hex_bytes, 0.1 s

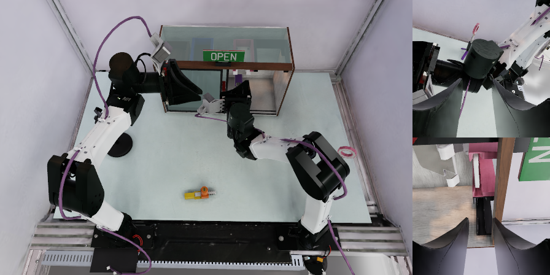R 118 708 623, 2 -4 100, 1 -100 -4, 26. L -37 580 485, 100 -5 -3, -5 -36 -93, 33. Camera 955, -2 86 51, 100 2 0

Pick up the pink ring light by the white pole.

79774380C8C47EF8A13B38008008008008008009BE
